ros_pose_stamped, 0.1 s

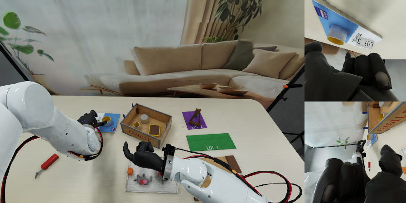R 376 58 172, 75 39 -54, 4 -83 -55, 66, tips -27 -112 202, -23 -192 198, -20 -127 109, -5 -129 101, 11 -125 93. L 564 299 79, 63 -41 -66, 54 84 -1, 64, tips -43 95 193, -40 170 192, -33 122 110, -15 126 104, -3 128 97. Camera 82 -11 704, 72 1 -70, 0 -100 -1
right_pose: {position: {x: 0.3762, y: 0.0585, z: 0.1723}, orientation: {x: -0.870, y: 0.100, z: -0.399, w: 0.270}}
right_gripper: {position: 0.0656}
right_thumb: {thumb_x: -0.0270, thumb_y: -0.1120, thumb_z: 0.2021}
right_index: {index_x: -0.0234, index_y: -0.1917, index_z: 0.1979}
right_middle: {middle_x: -0.0197, middle_y: -0.1270, middle_z: 0.1095}
right_ring: {ring_x: -0.0049, ring_y: -0.1292, ring_z: 0.1013}
right_little: {little_x: 0.0110, little_y: -0.1245, little_z: 0.0925}
left_pose: {position: {x: 0.5641, y: 0.2986, z: 0.0788}, orientation: {x: 0.254, y: 0.876, z: -0.120, w: 0.392}}
left_gripper: {position: 0.0639}
left_thumb: {thumb_x: -0.0434, thumb_y: 0.0948, thumb_z: 0.1933}
left_index: {index_x: -0.0396, index_y: 0.1700, index_z: 0.1922}
left_middle: {middle_x: -0.0334, middle_y: 0.1221, middle_z: 0.1098}
left_ring: {ring_x: -0.0148, ring_y: 0.1259, ring_z: 0.1044}
left_little: {little_x: -0.0029, little_y: 0.1282, little_z: 0.0972}

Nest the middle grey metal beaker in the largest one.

right_pose: {position: {x: 0.3979, y: 0.0602, z: 0.1767}, orientation: {x: -0.881, y: 0.123, z: -0.385, w: 0.246}}
right_gripper: {position: 0.0681}
right_thumb: {thumb_x: -0.0266, thumb_y: -0.1122, thumb_z: 0.2020}
right_index: {index_x: -0.0231, index_y: -0.1914, index_z: 0.1979}
right_middle: {middle_x: -0.0197, middle_y: -0.1271, middle_z: 0.1094}
right_ring: {ring_x: -0.0050, ring_y: -0.1293, ring_z: 0.1012}
right_little: {little_x: 0.0109, little_y: -0.1246, little_z: 0.0925}
left_pose: {position: {x: 0.5608, y: 0.3005, z: 0.0859}, orientation: {x: 0.254, y: 0.877, z: -0.120, w: 0.391}}
left_gripper: {position: 0.0670}
left_thumb: {thumb_x: -0.0428, thumb_y: 0.0954, thumb_z: 0.1933}
left_index: {index_x: -0.0391, index_y: 0.1695, index_z: 0.1920}
left_middle: {middle_x: -0.0335, middle_y: 0.1221, middle_z: 0.1098}
